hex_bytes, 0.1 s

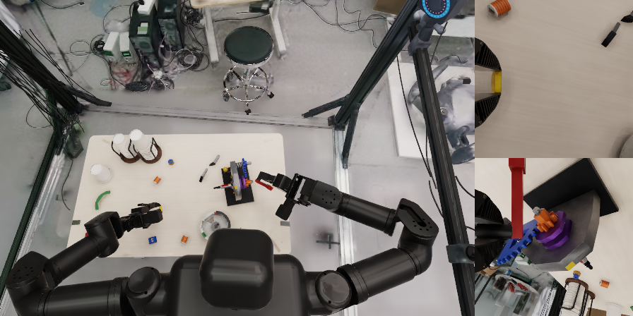R 98 1118 373, -63 62 47, -66 -74 10, 17. L -364 1252 261, 29 86 42, 21 37 -90, 25. Camera 1288, -1 93 38, 100 1 0

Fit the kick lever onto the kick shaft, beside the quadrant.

77481682577276D876FFF8048287F881B82B71DFFF
